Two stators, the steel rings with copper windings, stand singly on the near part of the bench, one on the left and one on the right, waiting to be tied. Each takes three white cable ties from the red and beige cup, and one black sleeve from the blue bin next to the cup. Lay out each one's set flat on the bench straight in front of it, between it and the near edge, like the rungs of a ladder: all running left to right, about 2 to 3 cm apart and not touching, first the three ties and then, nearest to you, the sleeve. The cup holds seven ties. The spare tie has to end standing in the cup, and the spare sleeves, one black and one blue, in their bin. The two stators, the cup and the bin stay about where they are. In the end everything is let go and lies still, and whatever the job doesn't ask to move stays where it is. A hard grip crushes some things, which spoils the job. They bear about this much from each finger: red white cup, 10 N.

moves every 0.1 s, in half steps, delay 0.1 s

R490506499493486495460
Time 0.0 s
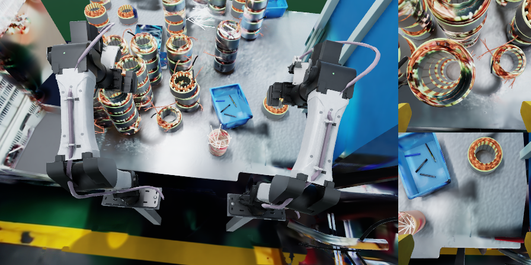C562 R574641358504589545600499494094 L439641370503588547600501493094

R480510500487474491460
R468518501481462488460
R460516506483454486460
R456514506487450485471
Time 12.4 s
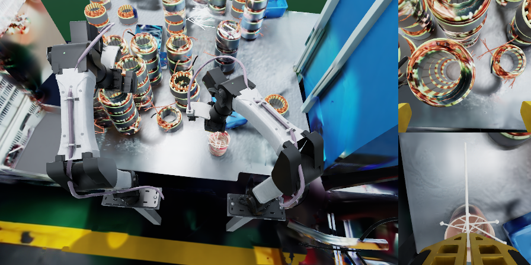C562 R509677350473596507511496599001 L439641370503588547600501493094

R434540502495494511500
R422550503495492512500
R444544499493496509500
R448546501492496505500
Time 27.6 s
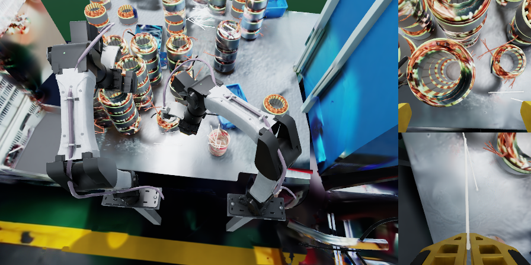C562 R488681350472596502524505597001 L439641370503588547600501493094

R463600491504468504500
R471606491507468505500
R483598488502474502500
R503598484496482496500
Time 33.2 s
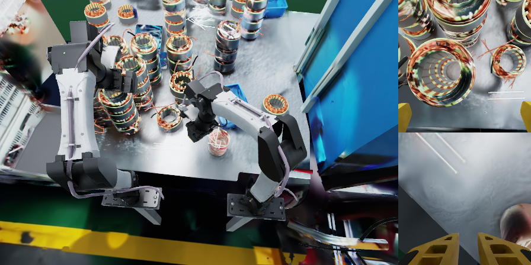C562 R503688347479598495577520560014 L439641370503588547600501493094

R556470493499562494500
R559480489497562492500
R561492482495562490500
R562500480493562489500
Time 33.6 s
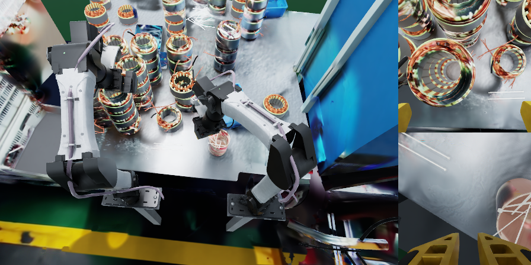C562 R509683346479598499591520536014 L439641370503588547600501493094

R560504480493562489500
R557506483493558489500
R547506486495546490500
R541506486497542490500
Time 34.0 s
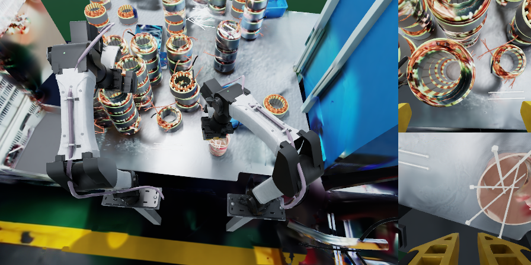C562 R516683344482598499598518511014 L439641370503588547600501493094

R537506487497538490500
R539506486497538490500
R537506491497534490500
R537508489497538490500
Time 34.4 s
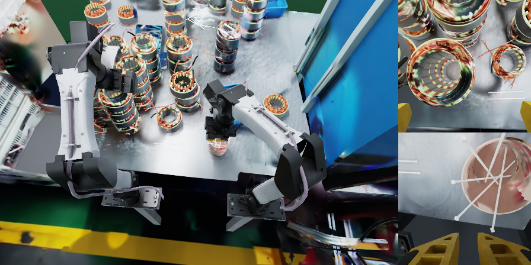C562 R519683343484599499599516495014 L439641370503588547600501493094

R535508489497544490500
R533508489497540490500
R529506491499530490500
R525506492501520492500
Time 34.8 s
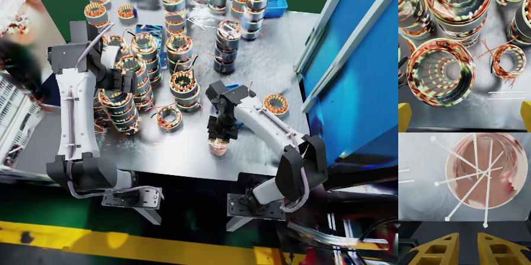C562 R521684342486599498597514479014 L439641370503588547600501493094

R524506494501512492500
R522506494501510494500
R522504494503508494500
R522504494503508494500
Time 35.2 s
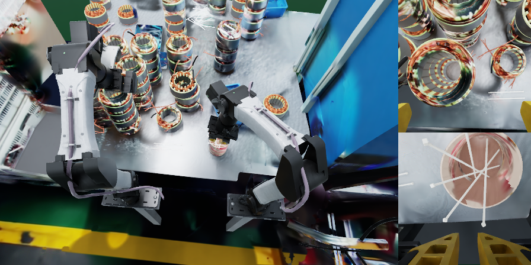C562 R522684342486599498596513476014 L439641370503588547600501493094

R516502497503506494500
R510502499
R506504499
R504502498
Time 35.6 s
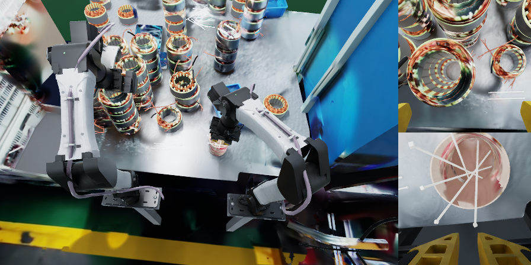C562 R524684341489599500596510474014 L439641370503588547600501493094

hold
hold
hold
hold
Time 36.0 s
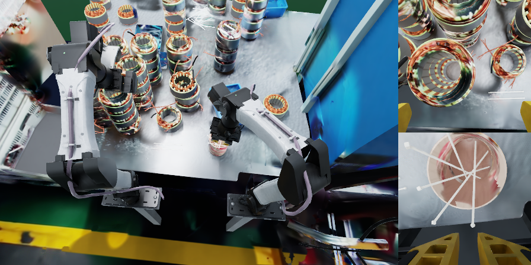C562 R524684341489599500596510473014 L439641370503588547600501493094

hold
R500516496494498497500
R499528494488498495500
R499536494483498493500
R499538494483498492500
R497534494485498493500
R497528494487498493500
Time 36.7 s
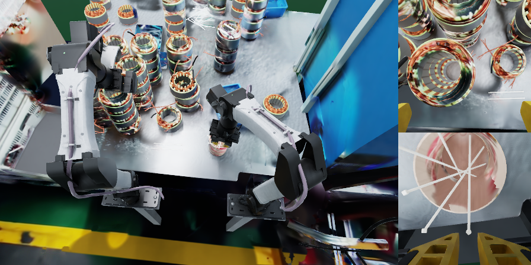C562 R525689340493600494596505473014 L439641370503588547600501493094

R495528494488498495500
R496524496489498495500
R495524494489496495495
R494524497489496495495
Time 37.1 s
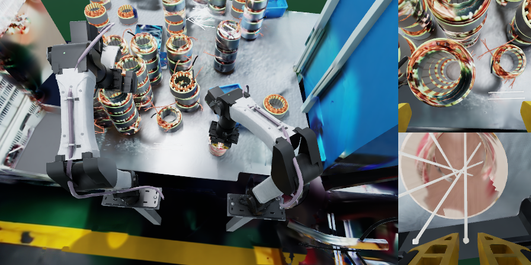C562 R525691340495599490596502473012 L439641370503588547600501493094

R496520496490498497500
R496516498492498497500
R494510499
R494510497
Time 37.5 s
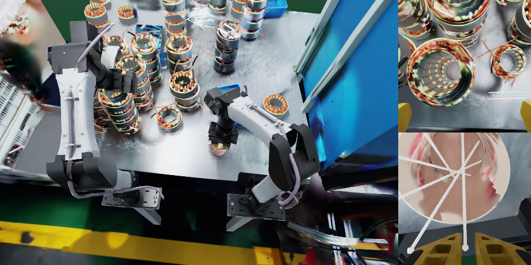C562 R525693339497599487596500473009 L439641370503588547600501493094

R494508499
R494508499
R496506498
R494502501
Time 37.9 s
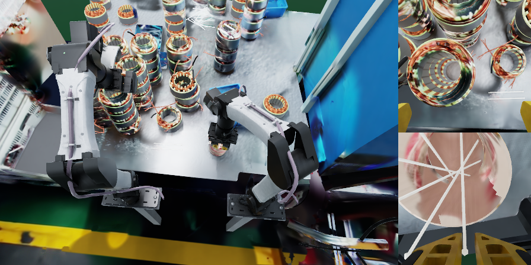C562 R525694339498599485596498473009 L439641370503588547600501493094

R494498501
R494498501
R494498501
R494496501
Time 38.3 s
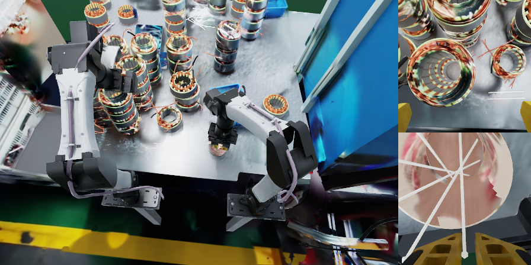C562 R525694339498599485596498473009 L439641370503588547600501493094

R496496502
R498498502
R498498502
R498498502
R498498502
R498498502
R498498502
hold
R498498502502500502491
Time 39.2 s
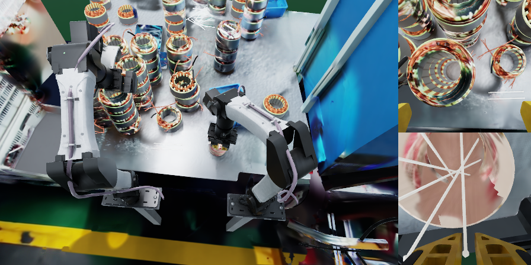C562 R525694339498599485596498473009 L439641370503588547600501493094

R498498502502500502491
hold
hold
hold
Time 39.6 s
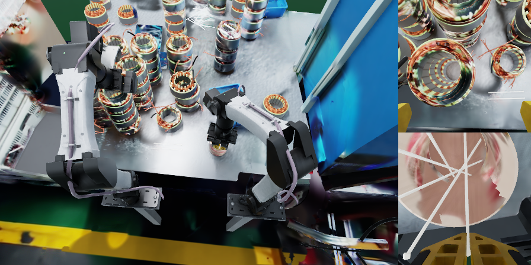C562 R525694339498599485596498473001 L439641370503588547600501493094

R494488503504500502500
R488476503509500505500
R481444494511500507500
R480418482511502507500
R479394468509504507500
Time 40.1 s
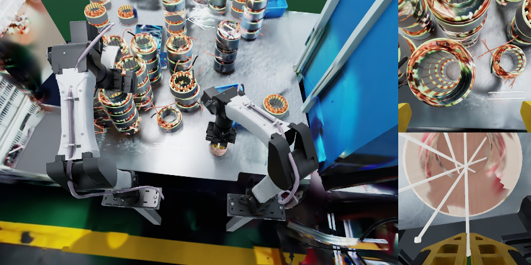C562 R522687338497599488597500476001 L439641370503588547600501493094

R478386460507506505500
R477400468507494509500
R476416482509480513500
R485450491505484510500
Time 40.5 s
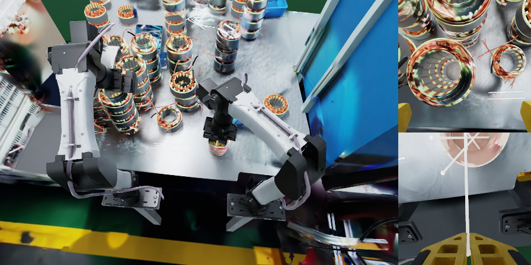C562 R519670333494599491598504481001 L439641370503588547600501493094

R491476495503490506500
R498492496
R500496496
R500496496
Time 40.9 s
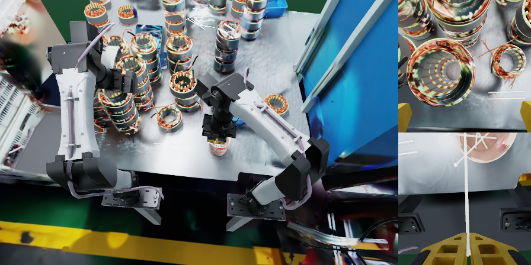C562 R518667333492599492599506485001 L439641370503588547600501493094

R500496496
R500496496
hold
hold
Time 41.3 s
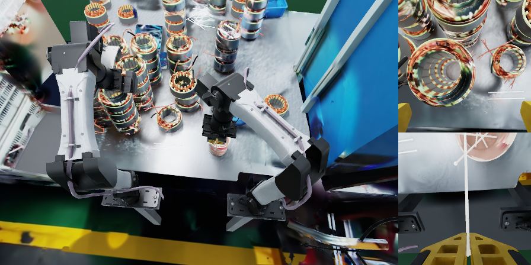C562 R518667332492599492599507485001 L439641370503588547600501493094

hold
hold
hold
hold
hold
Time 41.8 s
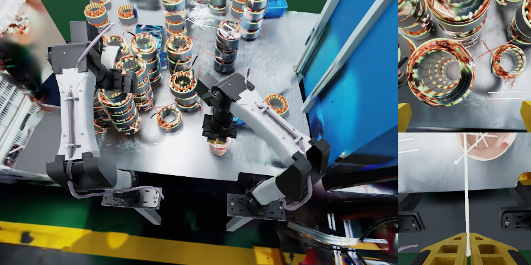C562 R518667332492599492599507485001 L439641370503588547600501493094

hold
R492488503502484504500
R484476505507468507500
R473478513509454511500
R469488515509448511500
R466504519507446509500
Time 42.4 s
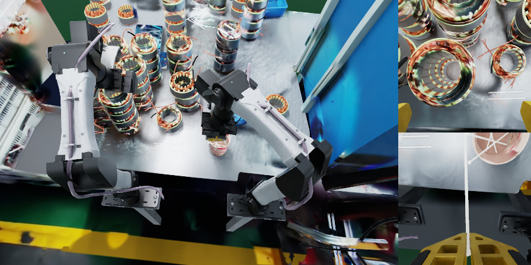C562 R515662333487599496599513503001 L439641370503588547600501493094

R462514522507446507500
R456522524507444507500
R454524524509444507500
R454528522509444507500
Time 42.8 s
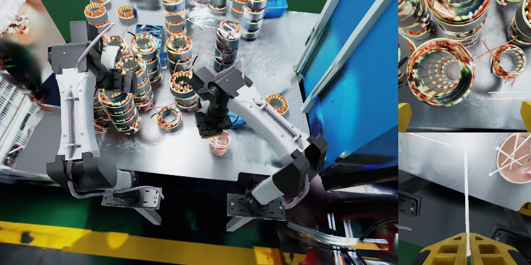C562 R509663336483598497594517530001 L439641370503588547600501493094

R454532522509444507500
R454538520509444505500
R455544518509444505500
R457552516508444503500
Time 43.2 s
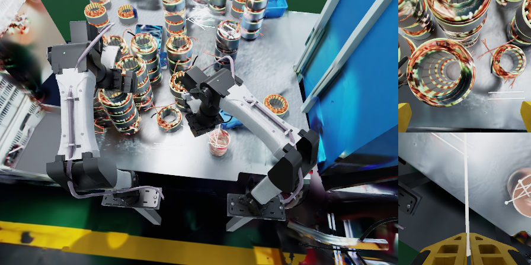C562 R501665340478597499581519556001 L439641370503588547600501493094

R461560512508444503500
R464574505506444499500
R466582501504444498500
R466588499504444498500
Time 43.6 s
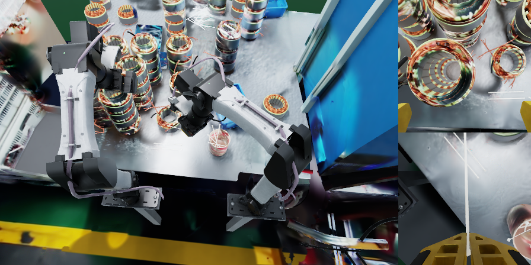C562 R493671343473596502561516577001 L439641370503588547600501493094

R468594497504444500500
R471598495506444499500
R475602490506444499500
R479608488508446499500
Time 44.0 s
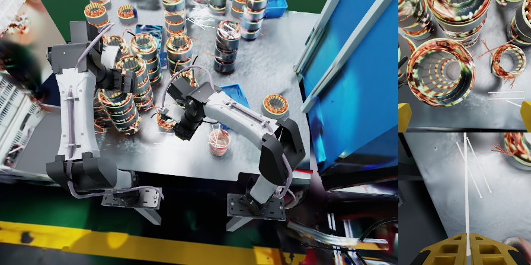C562 R486681345468595502537511592001 L439641370503588547600501493094

R483614486510446499500
R490618481512448499500
R498616478512452501500
R508592477506466497500
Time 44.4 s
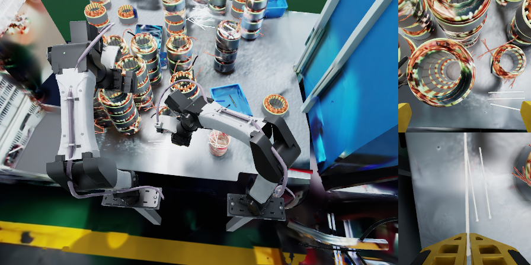C562 R481695345462592505512500599001 L439641370503588547600501493094

R516584478497478494500
R514578483493488493500
R516580482491494493500
R518568482491496491500
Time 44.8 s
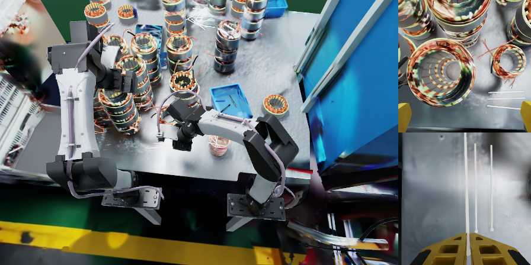C562 R481702344462592504504497600001 L439641370503588547600501493094

R520562482491498493500
R517558484491500495500
R519560484489500493500
R521560484489500491500
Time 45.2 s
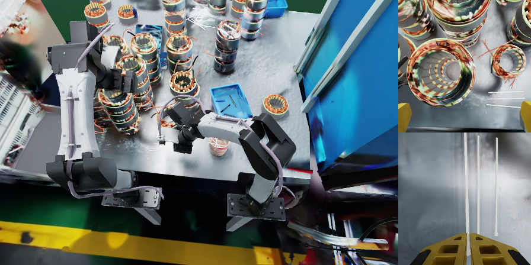C562 R481706344462592504503497600001 L439641370503588547600501493094

R521556484489500493500
R521554484491500493500
R521554486491500493500
R521552486489500493500
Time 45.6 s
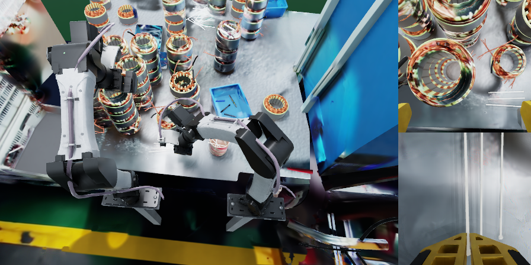C562 R481709344462592504502497600001 L439641370503588547600501493094

R521546486489500493500
R521540486491502493500
R519538486491502495500
R521538486491502493500
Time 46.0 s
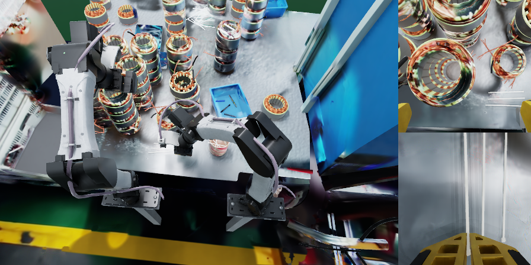C562 R482711343462593503502497600001 L439641370503588547600501493094

R517530488491502495500
R509516493
R504506500
hold
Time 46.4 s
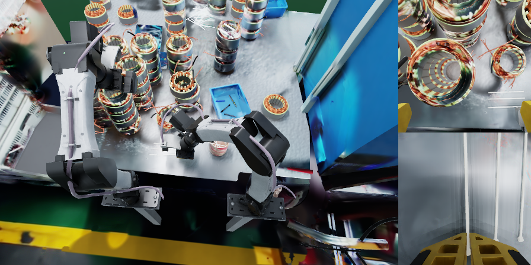C562 R484715341464593500502501600001 L439641370503588547600501493094

hold
hold
hold
hold
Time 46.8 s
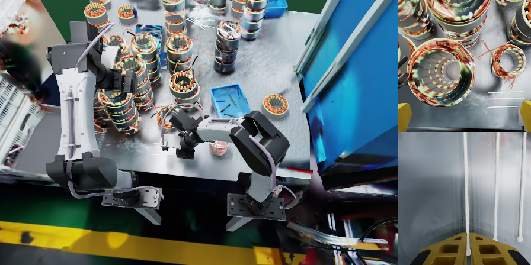C562 R484715341464593500502501600001 L439641370503588547600501493094

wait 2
R500500500500500500514
R500500500500500500514
R500500500500500500510
hold
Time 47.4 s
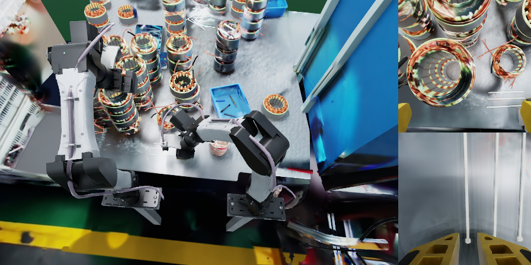C562 R484715341464593500502501600014 L439641370503588547600501493094

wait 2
R496486502502500504500
R492472505507500505500
R502454522506496503500
R510436539506494501500
R517414571508488501508
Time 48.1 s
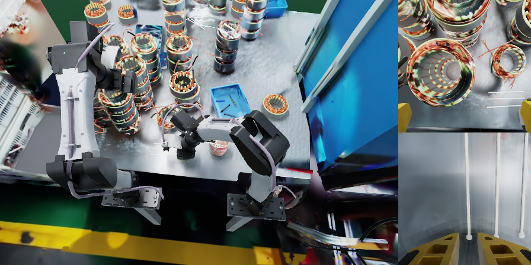C562 R488715341468595497503504600014 L439641370503588547600501493094

R515400593512482505508
R519410593514478505500
R524430584512476501500
R527448572510474497500
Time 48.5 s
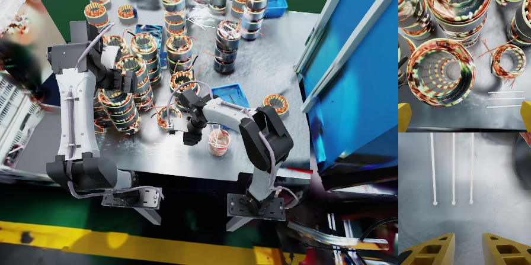C562 R493702355469595498499502600022 L439641370503588547600501493094

R533456571510474497500
R535458573512474499500
R539460577512474499500
R523468554512480501500
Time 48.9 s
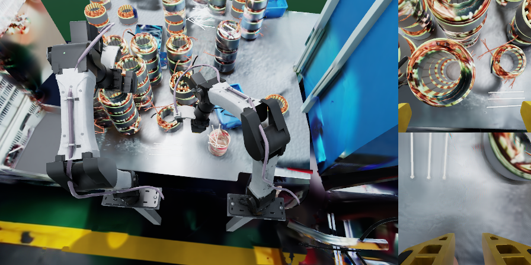C562 R501697366473596495491502600022 L439641370503588547600501493094

R527474554512478499500
R537476555512478497500
R549478572514476497500
R537480555512480497500
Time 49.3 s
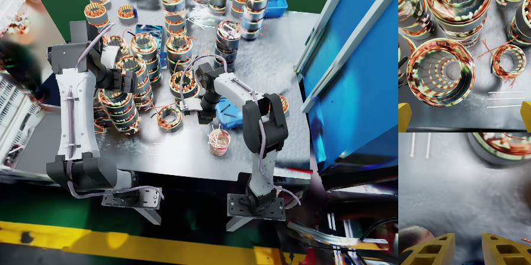C562 R507696374473596496484500599022 L439641370503588547600501493094

R539484553512478495500
R545486556511476493500
R559488569511474491500
R567492570509472487500
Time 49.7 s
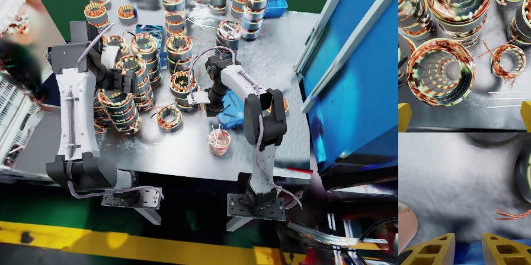C562 R515695382475597495476499597022 L439641370503588547600501493094

R567494570509470487500
R560494563511470487500
R555496555509472487500
R549494548509474487500
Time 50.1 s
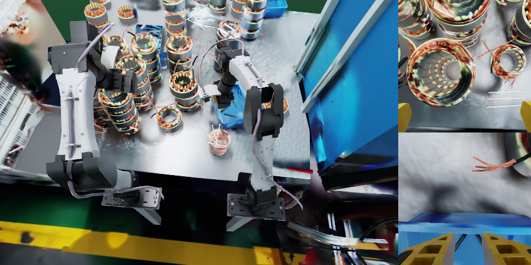C562 R525696391480598492466500594022 L439641370503588547600501493094

R542496542507478489500
R535496535507480489500
R526494526505484491500
R522492522505486491500
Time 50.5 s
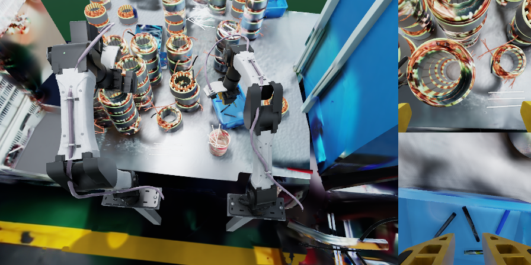C562 R530697396483598492458500591022 L439641370503588547600501493094

R520492520505488491500
R522494520503490492500
R524494518503490492500
R522496520503492492500
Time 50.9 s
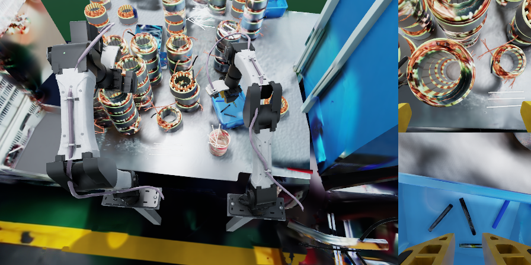C562 R532697398485598491455501589022 L439641370503588547600501493094

R522494518503492492500
R518494516503492494500
R513492511503492494500
R511492507503494494500
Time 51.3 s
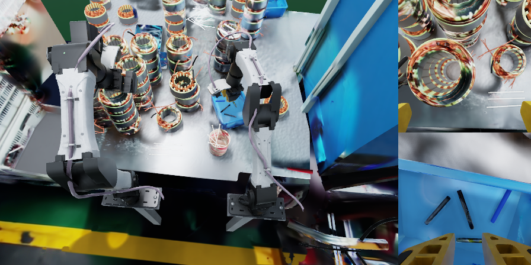C562 R534698399486599491453502588022 L439641370503588547600501493094

R509492505503496494500
R507492505504496496500
R507492505504496496500
R507492505504496496500
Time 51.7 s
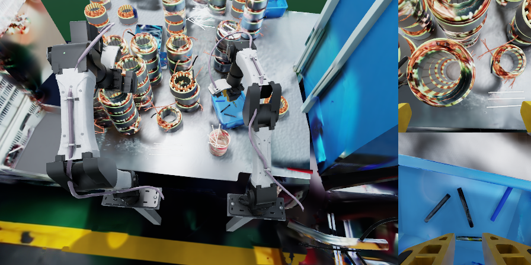C562 R534698400487599491452502588022 L439641370503588547600501493094

R504494504
hold
hold
hold
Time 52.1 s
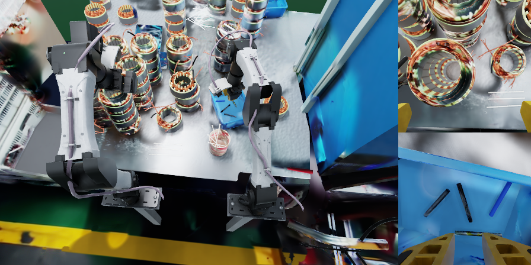C562 R535697400489599492451501587022 L439641370503588547600501493094

hold
R500530496
R499554494
R503558486
R500542482
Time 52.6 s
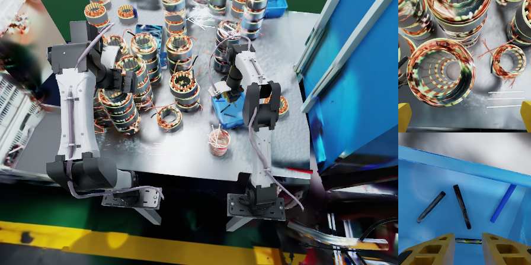C562 R535705400489599491451503587022 L439641370503588547600501493094

R499532488
R499528490
R499520490
R499514490
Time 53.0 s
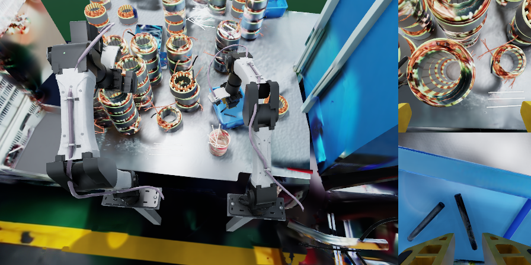C562 R535712399489599491451503587022 L439641370503588547600501493094

R499510490
R497508490
R497508492
R497512490
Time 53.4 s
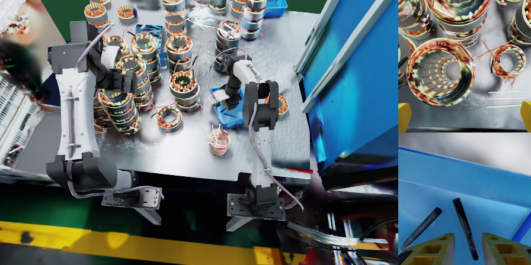C562 R535714399489599491451502587022 L439641370503588547600501493094

R497512490
R497508490
R497502490
R497500490
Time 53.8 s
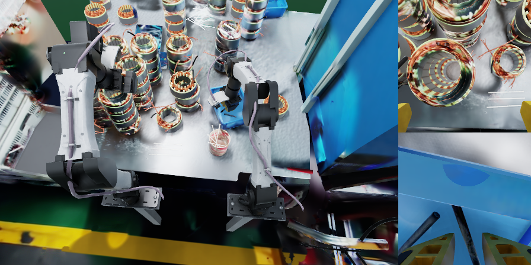C562 R535716399489599491451502587022 L439641370503588547600501493094

R497500490
R497500490
R497498492
R497498492
R497498492
